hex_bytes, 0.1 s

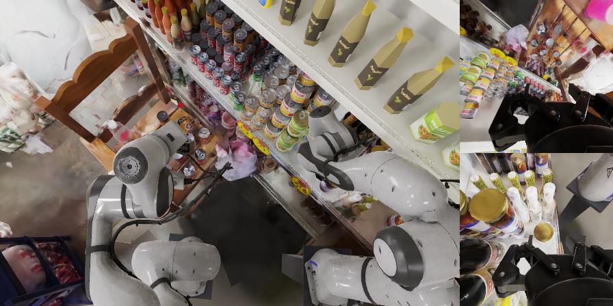R 417 1070 247, 37 83 -41, -76 3 -64, 79. L -175 810 298, 4 88 48, -99 -2 11, 89. Camera 1335, 0 95 30, 100 0 0

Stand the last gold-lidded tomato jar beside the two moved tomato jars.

8008008008008008001D8800800800800800800000
